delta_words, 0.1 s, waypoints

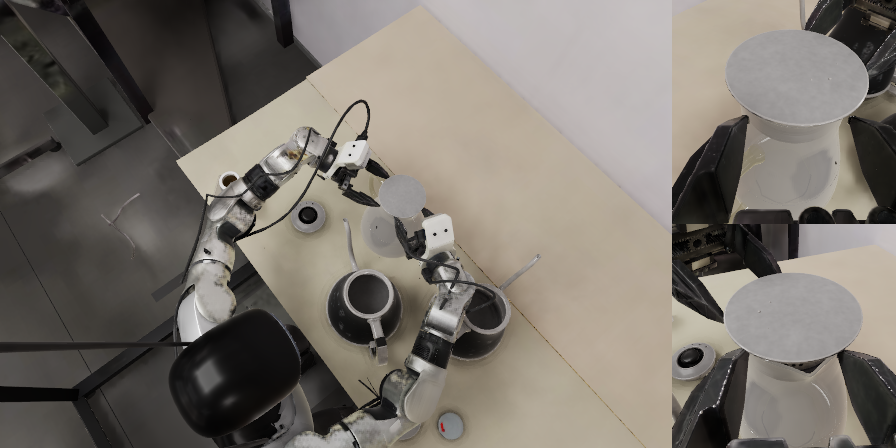R 140 803 316, -34 31 89, 94 3 35, 51. L 85 803 372, 85 39 -35, -37 -3 -93, 56. Camera 996, 0 94 35, 100 0 0

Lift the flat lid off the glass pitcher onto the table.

R left 6 up 11 away 6 tipright 1 close 1 L right 6 up 16 near 8 cw 1 tipright 1 close 1
